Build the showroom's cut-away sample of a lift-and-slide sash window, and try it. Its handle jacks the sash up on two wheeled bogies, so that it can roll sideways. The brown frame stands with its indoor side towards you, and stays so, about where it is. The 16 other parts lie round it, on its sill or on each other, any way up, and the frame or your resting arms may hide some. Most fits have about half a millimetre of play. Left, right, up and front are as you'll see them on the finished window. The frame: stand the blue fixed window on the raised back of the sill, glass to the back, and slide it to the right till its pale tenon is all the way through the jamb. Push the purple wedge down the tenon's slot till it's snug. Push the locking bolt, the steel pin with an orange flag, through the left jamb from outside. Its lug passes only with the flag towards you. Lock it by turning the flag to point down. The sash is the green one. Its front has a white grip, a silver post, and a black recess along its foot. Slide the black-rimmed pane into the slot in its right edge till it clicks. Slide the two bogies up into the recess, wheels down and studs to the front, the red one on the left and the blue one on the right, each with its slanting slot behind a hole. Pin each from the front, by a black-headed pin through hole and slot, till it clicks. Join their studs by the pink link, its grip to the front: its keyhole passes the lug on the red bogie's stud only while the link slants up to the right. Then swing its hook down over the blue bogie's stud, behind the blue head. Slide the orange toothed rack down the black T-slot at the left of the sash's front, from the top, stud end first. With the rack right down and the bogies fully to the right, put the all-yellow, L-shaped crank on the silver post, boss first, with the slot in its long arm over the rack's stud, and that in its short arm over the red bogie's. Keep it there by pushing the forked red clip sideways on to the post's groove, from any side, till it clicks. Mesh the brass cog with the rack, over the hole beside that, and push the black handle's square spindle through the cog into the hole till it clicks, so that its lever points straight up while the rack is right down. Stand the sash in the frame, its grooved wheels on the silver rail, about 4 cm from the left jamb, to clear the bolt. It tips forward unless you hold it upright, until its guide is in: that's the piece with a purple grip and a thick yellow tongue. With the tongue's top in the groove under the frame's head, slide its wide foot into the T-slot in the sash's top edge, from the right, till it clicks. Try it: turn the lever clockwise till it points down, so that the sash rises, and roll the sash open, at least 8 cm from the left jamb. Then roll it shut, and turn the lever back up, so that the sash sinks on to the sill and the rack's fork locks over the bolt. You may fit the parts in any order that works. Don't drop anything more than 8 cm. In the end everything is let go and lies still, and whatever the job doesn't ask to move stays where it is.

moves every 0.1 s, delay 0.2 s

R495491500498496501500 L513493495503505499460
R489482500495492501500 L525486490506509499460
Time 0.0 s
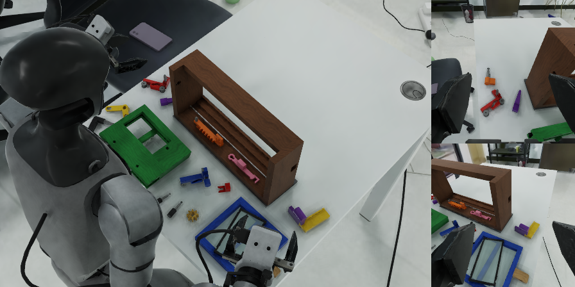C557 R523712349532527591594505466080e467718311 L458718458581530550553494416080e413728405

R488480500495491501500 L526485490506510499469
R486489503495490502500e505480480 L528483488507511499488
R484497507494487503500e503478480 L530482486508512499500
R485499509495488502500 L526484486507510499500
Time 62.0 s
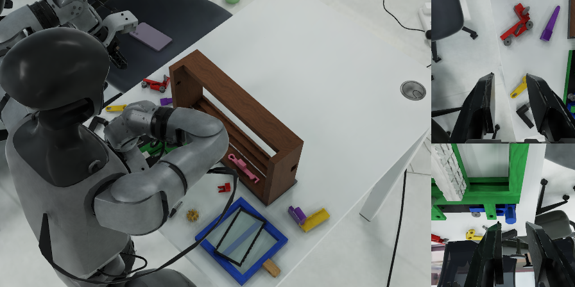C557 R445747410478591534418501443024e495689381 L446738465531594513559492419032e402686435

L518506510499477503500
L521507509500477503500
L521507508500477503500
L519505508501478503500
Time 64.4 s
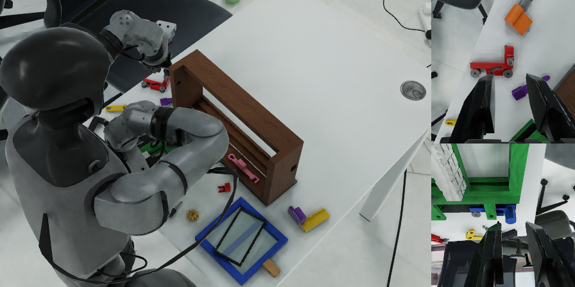C557 R445747410478591534418501443024e495689381 L468749467508597525595500468032e432704431

hold
hold
L502508502
L502514504
L499517506
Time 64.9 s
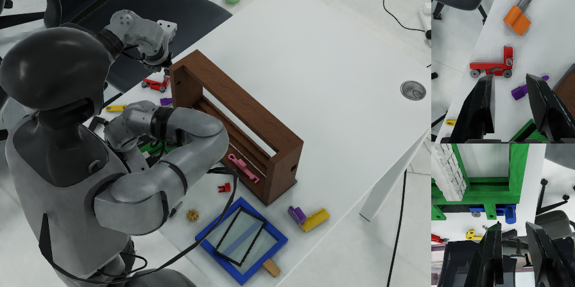C557 R445747410478591534418501443024e495689381 L468748467508596525595500468032e432704431

L497516505
L497513505
L498511505
L498509504
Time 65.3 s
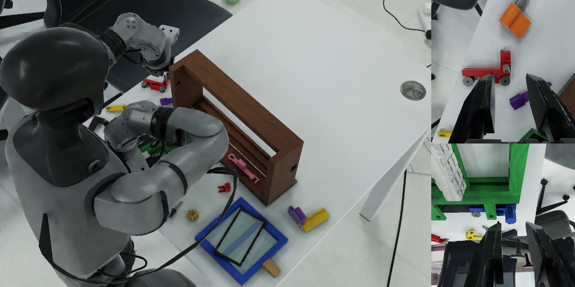C557 R445747410478591534418501443024e495689381 L469754467510597524594499467032e433703432

L498509504
L499509503
L498506503
L498505502
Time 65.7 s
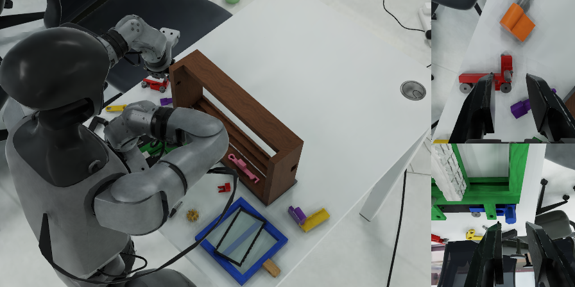C557 R445747410478591534418501443024e495689381 L470756468510597524595498468032e434702432

L498504502
L498503502
L498502501
L499501501501500501468
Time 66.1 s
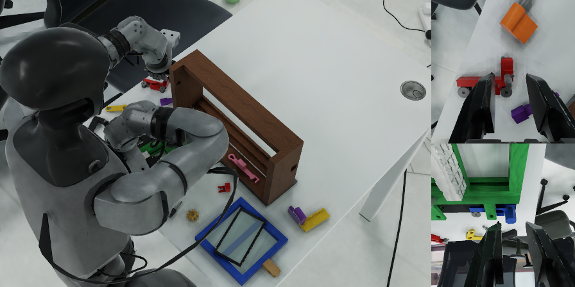C557 R445747410478591534418501443024e495689381 L469758469509597524595499468032e435701432

L499500501501500501468
L499501501501500501483
L498501501501500501491
L498501501501499501491
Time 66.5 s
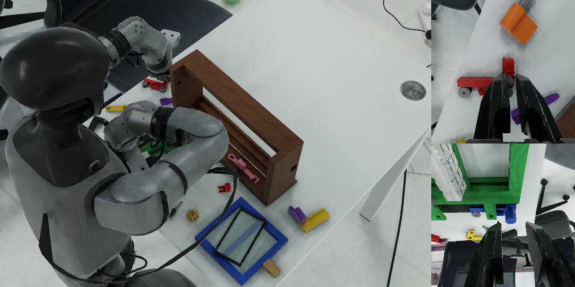C557 R445747410478591534418501443024e495689381 L470758469510597524595499468009e435701432

L498501501500499501491
L498501501
hold
hold
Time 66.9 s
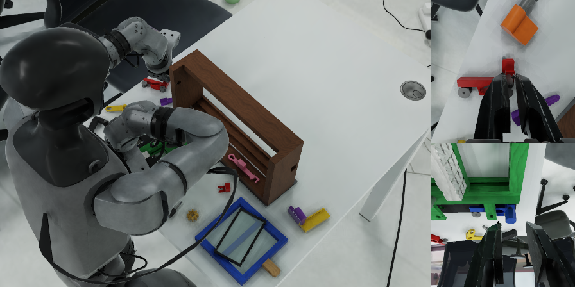C557 R445747410478591534418501443024e495689381 L469758469509596525595499468009e435701432

hold
R499498500499502503500 L499489499
R497496501499505505500 L499478499
R496494501498507507500 L493469500500505498491
R495494500497507509500 L485466503500509497491
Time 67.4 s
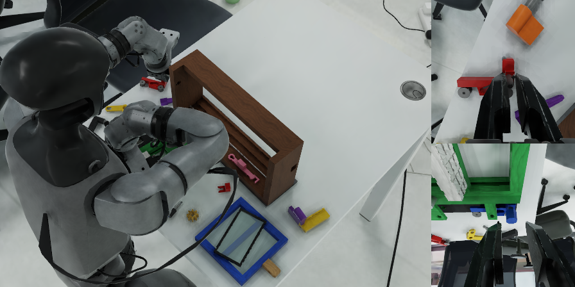C557 R445747410478591534417501444024e495689381 L468757469506597525595502469009e435701432

R496494501497507509500 L481471500500516497491
R495494501498507509500 L486475495500521497491
R494493501497508510500 L489481491500523498491
R495492501497509510500 L491484489499524498491
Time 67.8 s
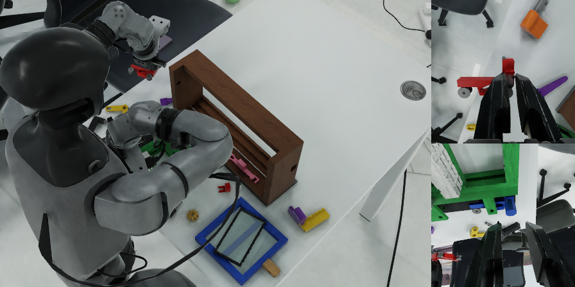C557 R444745411473590535413493451024e497691379 L461748470509596525591502458009e428700434

R496490503497511512500 L492487488499524498491
R496488503497512513500 L492489487499524499491
R498486506496514515500 L494492484499524499491
R499485506496515516500 L494494483499524500491
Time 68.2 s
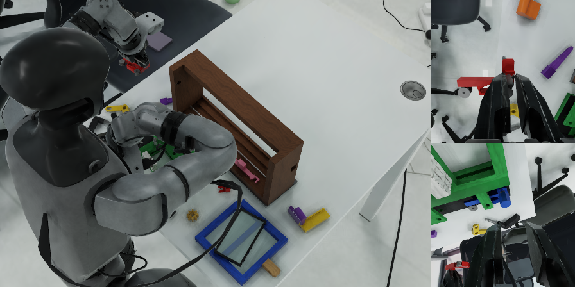C557 R443742412466587537410481462024e499692376 L456742468516596522576502435009e421697436

R501485507496516517500 L494494485500523500491
R502484508496516517500 L494494485500523500491
R504484509496517517500 L494494486500522499491
R506484509496517516500 L495495487500522499491
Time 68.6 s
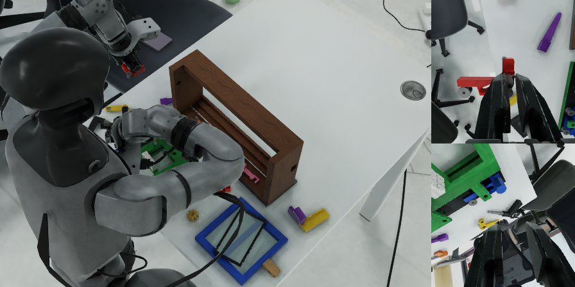C557 R445738415459582541409464480024e502695372 L453740463521597515554501416009e413692437

R509484508497517516500 L497495487500522499491e483478497
R511484508497517515500 L497495487501522499491e485480496
R514486508497518515500 L496497486500522499491
R515486508496518515500 L497499485500522499491
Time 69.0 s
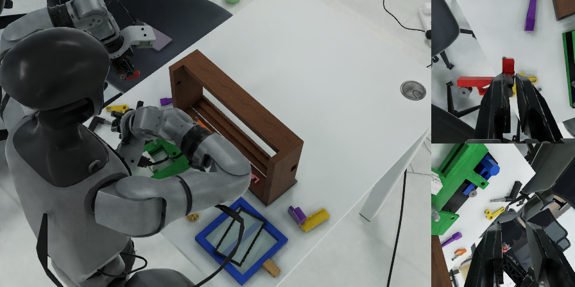C557 R448734418454576546414449498024e505697367 L451739458524597509532501405009e407686437

R519487508496518515500 L499497488501522499491
R520487507496518514500 L499496488501522498491
R522489506497518514500e504509480 L500496488501522498491
R522489505497518514500e503510480 L500496488502522498491
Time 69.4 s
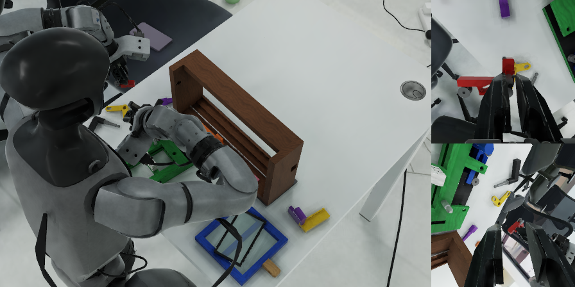C557 R456730421454570555427435521024e508699360 L448739452524597500502500400009e402681435

R526491504497518513500 L501498488502522499491
R528490503497519512500 L500499489502521499491
R529492500496519512500 L501500488501521499491
R529493499496519512500 L501500488501521499491
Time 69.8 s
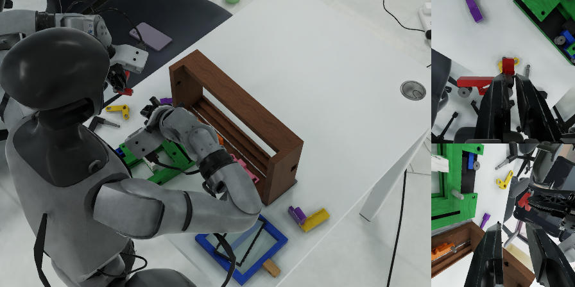C557 R465728422458565563445426539024e509702353 L447739446524597493475499403009e399679434

R531495497496519512500 L503501487502522498491
R532496495496519511500 L502503488502522498491
R533497493496519511500 L504504487502522499491
R533497491496519510500 L505505487502522499491
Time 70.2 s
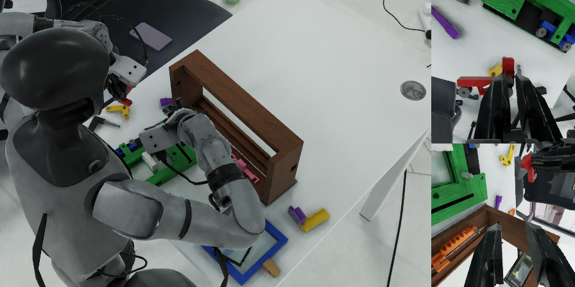C557 R477727421465564569466423554024e510702345 L447740440522597486449499414009e398679433

R534498489496520510500 L508508486501521499491
R533498487496519509500 L510510486501521499491
R521497492498513506500 L508507493501514499491
R508496497500506504500e498503494 L509509496502508499491
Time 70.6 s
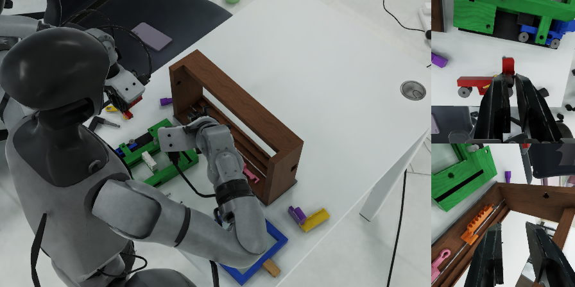C557 R490727417476565572490424564024e510702337 L449743434518597481428499431009e399681434

R500497499 L512512496502504499491
L513513495501504500491
L509509500
L506508502
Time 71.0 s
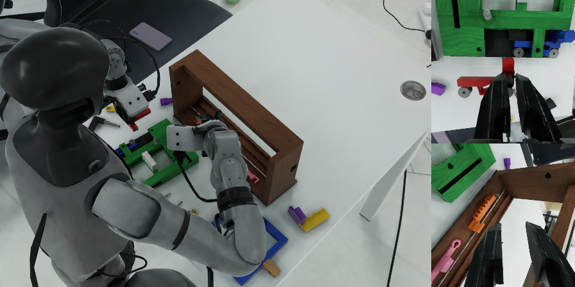C557 R494727415479564574499424565024e509702334 L452747429515596478419499442009e403684435

L505508503
L505508502e501511499
L504505503e500509499
L506502505503498498491
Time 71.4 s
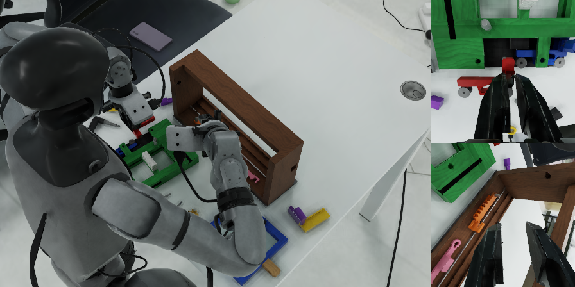C557 R494727415479564574499424565024e509702334 L453751427513597478418498443009e406687436

L506500506503498497491
L505502504
L505502503
L505502503
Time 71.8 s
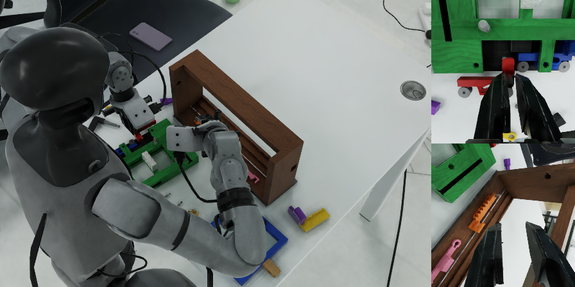C557 R494727415479564574499424565024e509702334 L454753427513597479418499442009e406690436

L504502504
L502501504
L502500505
L502499505
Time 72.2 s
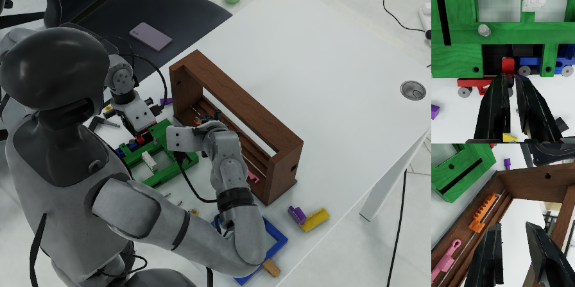C557 R494727415479564574499424565024e509702334 L455755426514597479418499443009e406691436

L502498505
L502498504
L503498504
L502499503
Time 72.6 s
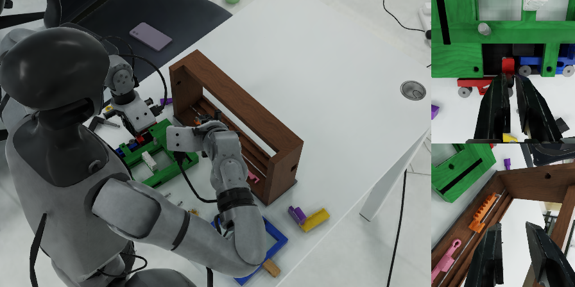C557 R494727415479564574499424565024e509702334 L455755427514597479418500442009e406691436

L501499502
hold
hold
hold
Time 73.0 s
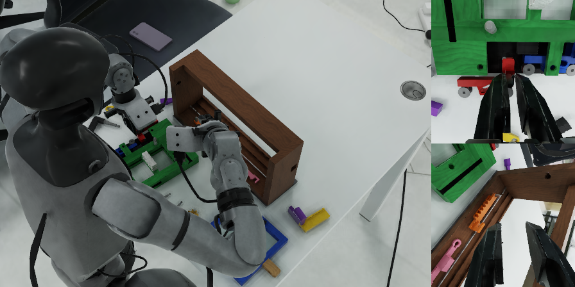C557 R494727415479564574499424565024e509702334 L455754427515597480419501441009e406691436

hold
L501502499
L502505498
L502504499
L500503500
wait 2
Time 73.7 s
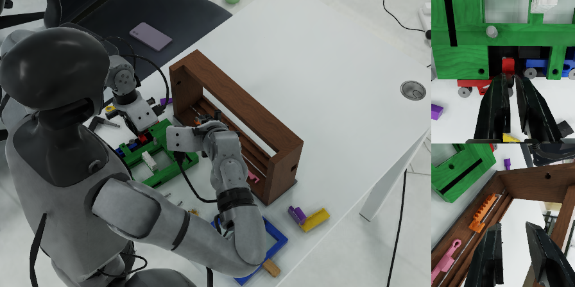C557 R494727415479564574499424565024e509702334 L456755427516597480419501442009e407692436

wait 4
L500501500500501500508
L501501500
L501502499
L501503499
L502503498
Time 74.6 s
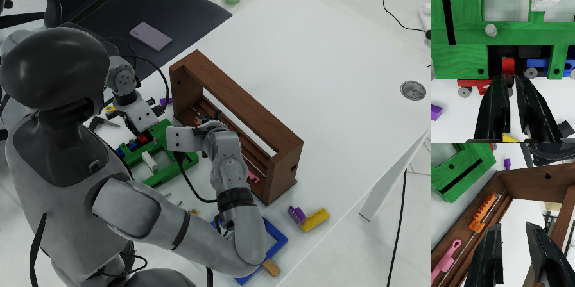C557 R494727415479564574499424565024e509702334 L456756427515597480419501442009e407692436

L504502495
L504502495
L503502495
L501502496
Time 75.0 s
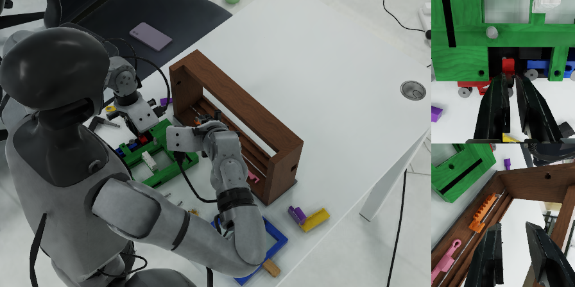C557 R494727415479564574499424565024e509702334 L456756427515597480419501442010e408692436

L501502496
L501502496
L501502496
L501502496
L501502496
L501502496
L501502496
L501502496
L501502496
L501502496
L501502496
L501502496
L501502496
L499501498
L497499500
L496498502
L496498502
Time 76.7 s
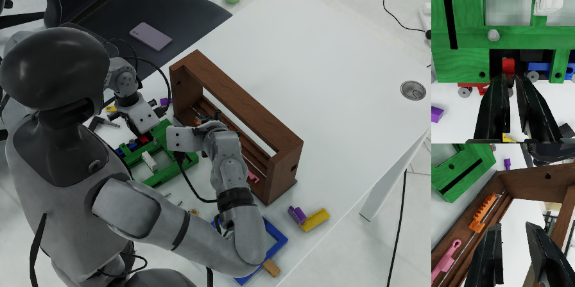C557 R494727415479564574499424565024e509702334 L457756427516597480419501442010e408692436

L498498501
hold
hold
hold
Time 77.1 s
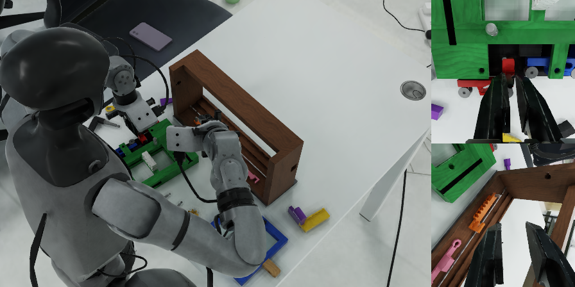C557 R494727415479564574499424565024e509702334 L456756427516597480418502442010e407692436

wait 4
L501501499499500499500
L501501498497500498500
L501503499497500498500
L501505501
L503504499
